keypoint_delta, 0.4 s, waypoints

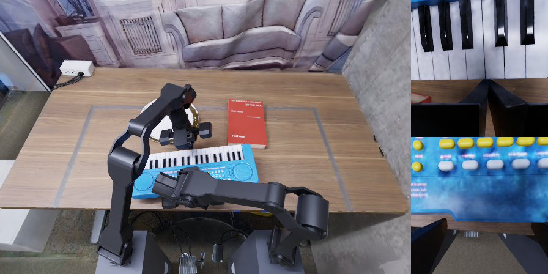R -16 748 273, 1 94 35, 100 -4 8, 86. L -29 737 456, 29 93 -22, -96 29 -2, 0. Camera 822, 2 83 56, 100 -3 0

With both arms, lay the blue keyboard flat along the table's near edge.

R500518506501497507501498503 L504523499496497488496498488
